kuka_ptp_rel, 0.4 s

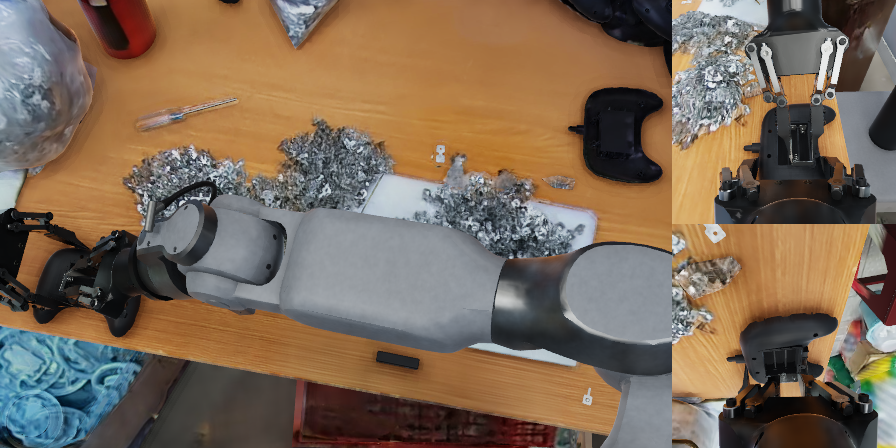R joints 22 81 -75 91 -98 28 6, 358 298 29, -4 71 -70, -100 1 7, 19. L joints 133 9 -76 -95 -42 -8 61, 370 297 10, 2 -64 -76, -100 -2 -1, 67. Camera 164 -43 1038, 30 5 -95, 18 -98 0

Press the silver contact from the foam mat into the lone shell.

R: PTP_REL {A1 0.09, A2 -0.05, A3 -0.61, A4 -0.61, A5 -1.34, A6 -0.90, A7 1.66}
R: GRIP(15.3)
L: GRIP(59.8)
